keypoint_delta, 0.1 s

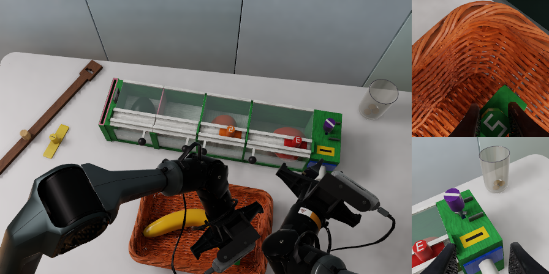R 233 750 267, 46 44 77, 82 13 -56, 36. L 63 886 142, 28 87 -42, -82 -1 -57, 17. Camera 939, 0 91 41, 100 0 0

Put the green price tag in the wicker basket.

R500500500496499503504501497 L503513500505500505494499497
